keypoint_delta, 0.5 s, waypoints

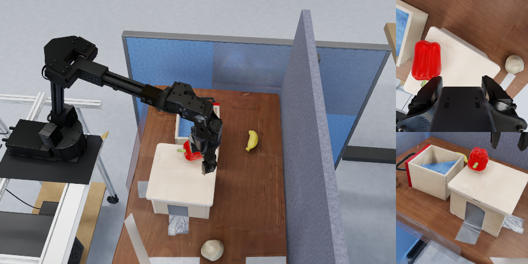R 3 655 408, -1 100 2, 41 2 -91, 55. Camera 834, -1 81 59, 100 1 0

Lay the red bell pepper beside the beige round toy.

R493491539508501505498500491
